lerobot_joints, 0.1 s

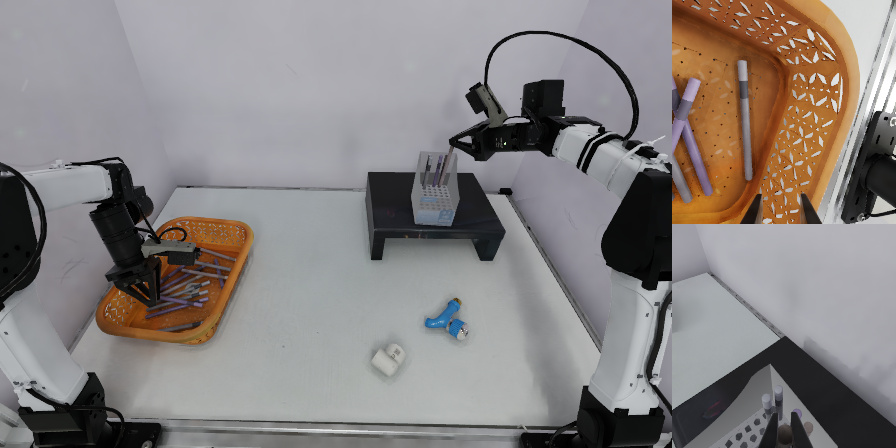R joints 3 117 111 -24 -42 -22, 556 -256 298, 60 70 -39, 76 -65 1, 7. L joints 4 101 74 -86 15 80, 228 374 114, -35 -27 -90, -88 -24 42, 23. Camera -169 10 668, 75 1 -66, 2 -100 1
{"right_j1.pos": 3.5, "right_j2.pos": 117.3, "right_j3.pos": 111.1, "right_j4.pos": -24.3, "right_j5.pos": -41.9, "right_j6.pos": -22.2, "right_grip.pos": 8, "left_j1.pos": 3.7, "left_j2.pos": 101.1, "left_j3.pos": 74.2, "left_j4.pos": -85.7, "left_j5.pos": 14.7, "left_j6.pos": 79.6, "left_grip.pos": 24}

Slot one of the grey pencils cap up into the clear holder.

{"right_j1.pos": 3.4, "right_j2.pos": 117.3, "right_j3.pos": 110.7, "right_j4.pos": -23.8, "right_j5.pos": -41.1, "right_j6.pos": -21.7, "right_grip.pos": 0, "left_j1.pos": 3.7, "left_j2.pos": 101.1, "left_j3.pos": 74.2, "left_j4.pos": -85.7, "left_j5.pos": 14.7, "left_j6.pos": 79.6, "left_grip.pos": 23}
